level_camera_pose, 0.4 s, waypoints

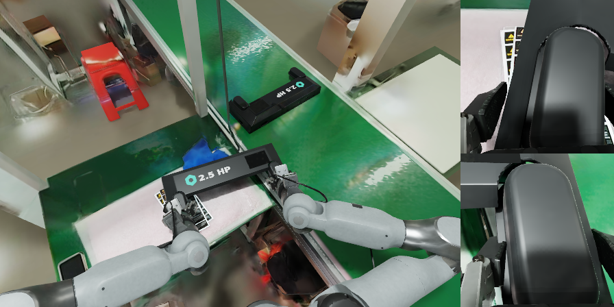R 193 865 460, 1 67 74, 97 -20 16, 68. L -190 860 320, -29 72 63, 84 -13 53, 75. Camera 939, 0 84 54, 100 0 0
R548716365501567574597480516068 L452715330471572563584487553075

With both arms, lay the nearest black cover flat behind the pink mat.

R535716359501567574597480517028 L440715324471572563584487553035
